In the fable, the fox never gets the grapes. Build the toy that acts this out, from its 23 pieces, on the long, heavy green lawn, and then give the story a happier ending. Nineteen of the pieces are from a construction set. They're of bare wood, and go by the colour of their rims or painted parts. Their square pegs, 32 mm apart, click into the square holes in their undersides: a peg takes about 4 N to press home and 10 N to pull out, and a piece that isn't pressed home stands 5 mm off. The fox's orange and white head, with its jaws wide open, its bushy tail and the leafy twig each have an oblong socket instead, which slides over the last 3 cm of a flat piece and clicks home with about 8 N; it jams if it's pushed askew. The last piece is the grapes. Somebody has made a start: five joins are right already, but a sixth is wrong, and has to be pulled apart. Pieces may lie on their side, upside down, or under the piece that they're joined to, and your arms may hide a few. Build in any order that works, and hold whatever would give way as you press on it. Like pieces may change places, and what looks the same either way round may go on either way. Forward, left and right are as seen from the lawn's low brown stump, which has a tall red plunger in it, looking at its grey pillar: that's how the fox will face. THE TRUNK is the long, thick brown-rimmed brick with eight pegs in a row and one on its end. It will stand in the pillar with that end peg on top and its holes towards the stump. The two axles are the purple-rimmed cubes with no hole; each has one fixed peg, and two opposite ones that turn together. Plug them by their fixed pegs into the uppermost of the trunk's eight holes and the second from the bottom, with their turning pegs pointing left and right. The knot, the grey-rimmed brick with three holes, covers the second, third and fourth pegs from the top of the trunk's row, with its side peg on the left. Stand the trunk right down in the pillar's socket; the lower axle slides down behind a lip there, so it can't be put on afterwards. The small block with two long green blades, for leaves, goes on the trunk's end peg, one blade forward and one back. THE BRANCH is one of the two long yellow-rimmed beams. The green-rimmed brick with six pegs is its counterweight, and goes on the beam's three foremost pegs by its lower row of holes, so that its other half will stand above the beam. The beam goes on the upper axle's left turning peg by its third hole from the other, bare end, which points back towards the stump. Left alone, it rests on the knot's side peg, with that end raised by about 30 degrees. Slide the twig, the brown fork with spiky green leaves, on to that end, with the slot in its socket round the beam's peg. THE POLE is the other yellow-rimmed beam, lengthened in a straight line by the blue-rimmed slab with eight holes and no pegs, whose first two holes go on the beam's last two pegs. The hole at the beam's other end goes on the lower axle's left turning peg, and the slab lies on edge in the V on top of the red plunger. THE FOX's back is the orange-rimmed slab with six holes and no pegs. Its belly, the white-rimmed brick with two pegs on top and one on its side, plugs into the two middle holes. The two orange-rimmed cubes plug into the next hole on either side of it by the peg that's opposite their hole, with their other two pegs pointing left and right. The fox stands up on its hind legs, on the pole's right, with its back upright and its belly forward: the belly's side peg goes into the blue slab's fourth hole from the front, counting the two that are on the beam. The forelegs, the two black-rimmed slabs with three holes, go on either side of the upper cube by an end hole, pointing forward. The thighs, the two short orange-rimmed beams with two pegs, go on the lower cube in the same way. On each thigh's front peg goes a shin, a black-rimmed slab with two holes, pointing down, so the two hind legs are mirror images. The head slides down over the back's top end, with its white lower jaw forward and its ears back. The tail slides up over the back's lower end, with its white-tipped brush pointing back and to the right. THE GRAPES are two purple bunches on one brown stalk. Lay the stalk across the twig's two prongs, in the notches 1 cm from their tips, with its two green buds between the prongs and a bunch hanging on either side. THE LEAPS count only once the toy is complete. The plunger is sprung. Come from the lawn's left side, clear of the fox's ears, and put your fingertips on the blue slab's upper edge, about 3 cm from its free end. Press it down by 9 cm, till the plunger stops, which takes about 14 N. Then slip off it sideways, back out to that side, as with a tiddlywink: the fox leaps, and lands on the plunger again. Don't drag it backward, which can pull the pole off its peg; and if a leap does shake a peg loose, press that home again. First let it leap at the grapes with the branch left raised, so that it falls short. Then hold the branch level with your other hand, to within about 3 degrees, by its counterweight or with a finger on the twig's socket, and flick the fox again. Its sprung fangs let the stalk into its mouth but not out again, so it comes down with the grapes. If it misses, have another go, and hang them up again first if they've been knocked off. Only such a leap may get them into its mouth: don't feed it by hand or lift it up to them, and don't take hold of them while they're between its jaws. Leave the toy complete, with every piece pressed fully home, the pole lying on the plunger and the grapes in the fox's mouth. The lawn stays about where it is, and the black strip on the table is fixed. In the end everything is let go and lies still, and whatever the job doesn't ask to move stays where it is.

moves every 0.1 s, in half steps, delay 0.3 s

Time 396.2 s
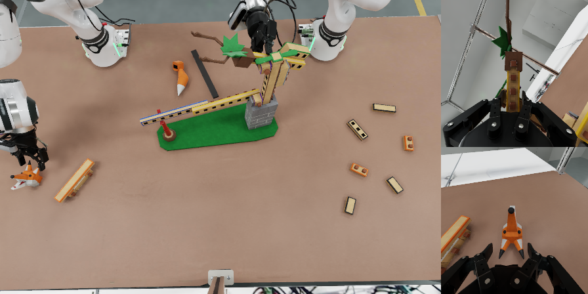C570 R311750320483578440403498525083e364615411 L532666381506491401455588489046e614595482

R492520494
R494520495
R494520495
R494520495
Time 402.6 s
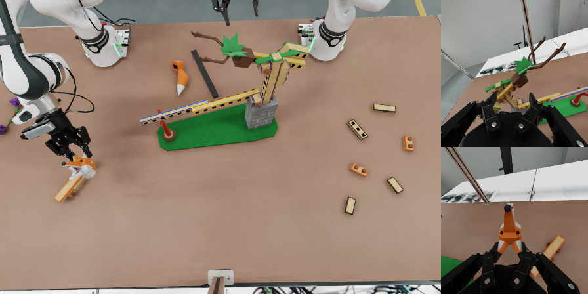C570 R383712318535570438407521471056e364597445 L515645396523554419406533496079e615595482

R598456528498476486490 L490470540528494526500
R582464527497482488490 L494472535523496522500
R582460524497482488490 L495470536524494521500
R586458522497480488490 L496470539526494522500
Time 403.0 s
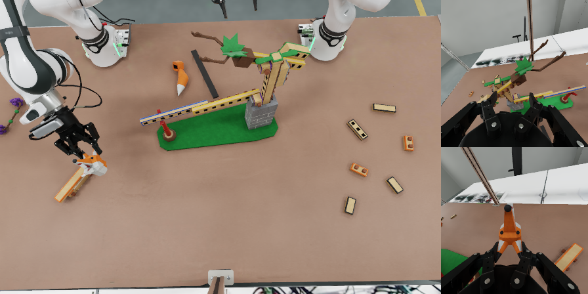C570 R394708318543568440410524462056e364596447 L514642399520563425403523494079e616595482

R597452520496478485490 L495468544528494523500
R580458517497482488490 L496472539524496518500
R582458517497482488490 L499470539524496518500
R587458517497480488490 L497470540527494520500
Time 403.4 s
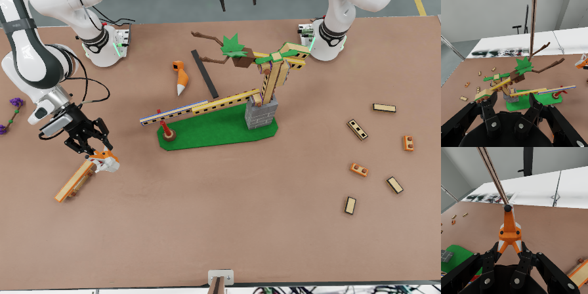C570 R405703320551565444415527454056e364596449 L513638400516572432401514491079e616595482

R597452517498478486490 L496466542530494523500
R580460517498482489490 L497470538526496519500
R581460515498482489490 L497470538526496519500
R585460516497480488490 L497470540527496520500
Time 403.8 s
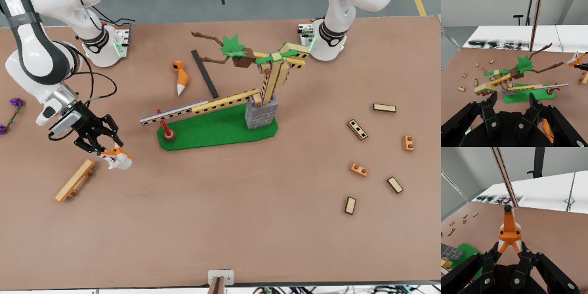C570 R416698320558562447421529447056e365596449 L512635403512579440401506487079e616595481

R595458516498478486490 L496468542530494523500
R579466514498482489490 L497470538526496519500
R580468513498482489490 L497470535526496519500
R586468512498480489490 L495472536527496520500
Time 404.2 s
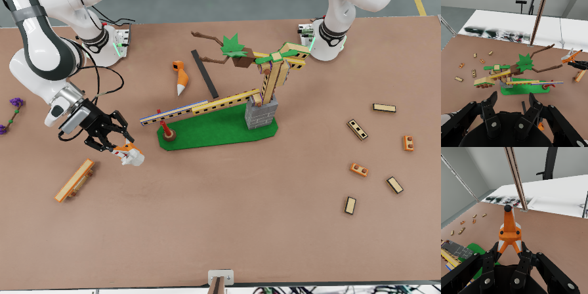C570 R427693321565558451427531439056e366596450 L512632404508586449402499482079e617595480

R597466510498478489490 L494472535530494523500
R580474507500482490490 L493474532526496519500
R582474504500482490490 L491476528526494519500
R586474505500480490490 L487480528528494519500
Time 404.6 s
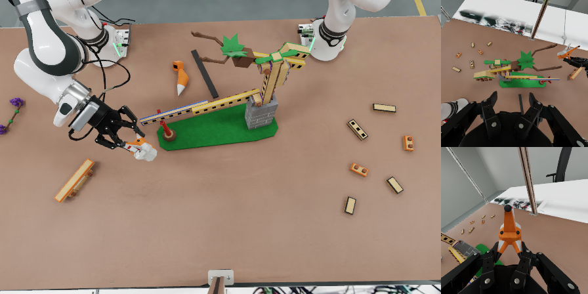C570 R438687323571554456434533433056e367596449 L512629406503591459403493477079e617595479

R594470505500478490490 L484480525532494521500
R581474505500482490490 L482482521527494518500
R574478505500484490490 L481484516525496516500
R565480506500486493490 L478488516524496515500
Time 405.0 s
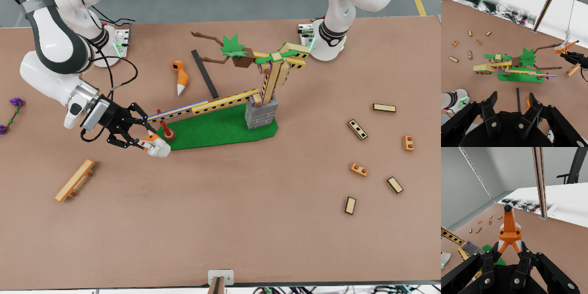C570 R449682323577551461441534427056e368596447 L512627407498595469405488472079e617595478

R558482506500486493490 L477488518524496515500
R554484505500488493490 L480488517519498514500
R548486506500488493490 L481486518518498513500
R541490505502490494490 L483486520516500512500
